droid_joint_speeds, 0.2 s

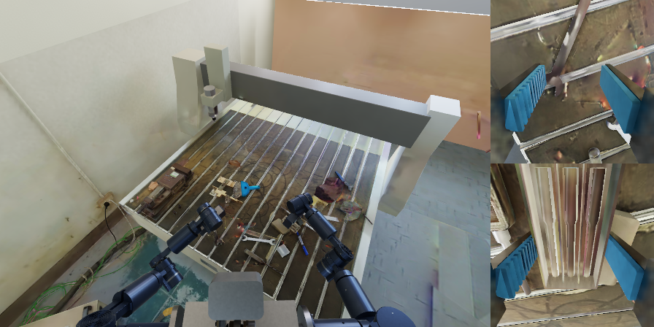R joints 160 -96 38 31 49 -81 -15, 585 -267 57, 13 13 -98, -69 72 0, 51. L joints -134 -106 139 -71 -13 102 -95, 539 165 127, 25 0 -97, 66 -73 17, 43. Camera -72 -34 1257, 69 1 -72, -1 -100 -3

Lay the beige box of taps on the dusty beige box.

[0.04, -0.23, -0.26, -0.11, 0.10, 0.16, 0.52, 0.90, 0.00, 0.00, 0.00, 0.00, 0.00, 0.00, 0.00, 0.54]
